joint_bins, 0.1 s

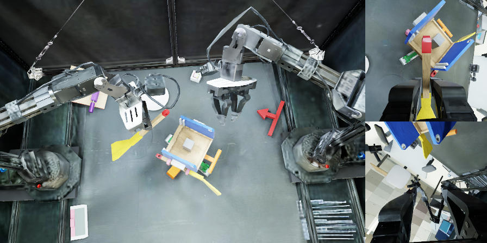R joints -37 2 -6 46 109 30, 58 -133 323, -73 15 -67, 33 -79 -53, 41. L joints 24 -6 6 -24 71 11, 79 84 265, -25 -43 -86, -91 -18 36, 11. Camera -160 -4 981, 32 -1 -95, -7 -100 -1

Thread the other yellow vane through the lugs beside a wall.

123 134 129 146 127 144 157 125 129 117 122 128 147 0
